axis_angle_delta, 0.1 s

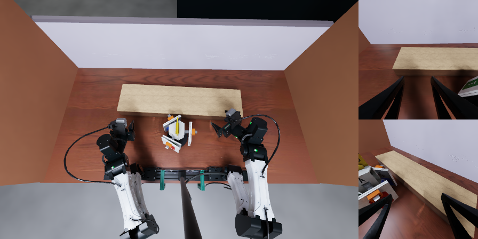R 271 -180 236, 71 57 -41, 64 -77 4, 98. L 249 291 209, 93 -3 -37, -3 -100 0, 49. Camera 23 32 896, 34 -1 -94, 1 -100 1

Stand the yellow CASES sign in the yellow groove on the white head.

right position: -0.1 -4.1 -1.3; rotation: 0.09 0.12 -0.99 13.1; gripper: 9.8
left position: 0.0 0.0 0.0; rotation: 0.36 -0.93 0.11 0.1; gripper: 5.0
